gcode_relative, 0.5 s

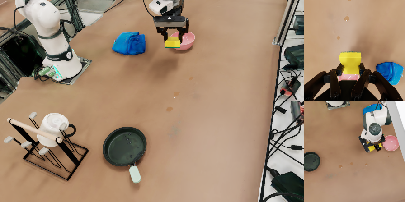R 531 209 142, -6 13 -99, -97 -26 2, 48. Camera 867 -608 730, -35 56 -75, 91 41 -13

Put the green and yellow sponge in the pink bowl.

G91 G1 X-0.8 Y56.4 Z-0.6 A5.9 B0.5 C1.3 S7.8
